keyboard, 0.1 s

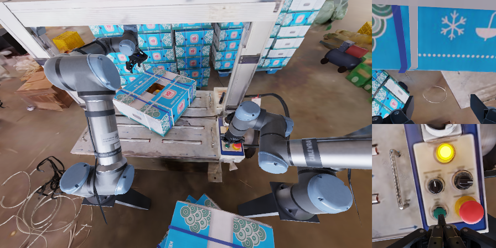R 217 670 357, 1 100 9, 98 1 -21, 0. L -412 550 943, -28 95 16, -48 1 -88, 87. Camera 757, -3 80 60, 100 4 0

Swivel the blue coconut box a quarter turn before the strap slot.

R> x1 L> d11 f1 w14 k1 e4 j2
